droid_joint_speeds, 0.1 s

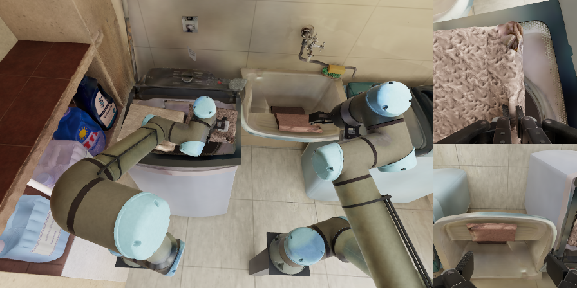R joints -71 -53 -113 -78 81 18, 367 -363 415, 46 1 -89, 1 100 1, 88. L joints -107 -91 -120 -41 94 262, 464 46 168, 30 -2 -95, -95 12 -30, 10. Camera -138 5 1059, 53 0 -85, 4 -100 2

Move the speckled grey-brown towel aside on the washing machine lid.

[0.00, 0.00, 0.00, 0.00, 0.00, 0.00, 0.00, -0.02, 0.09, -0.16, 0.07, 0.01, -0.02, 1.00]
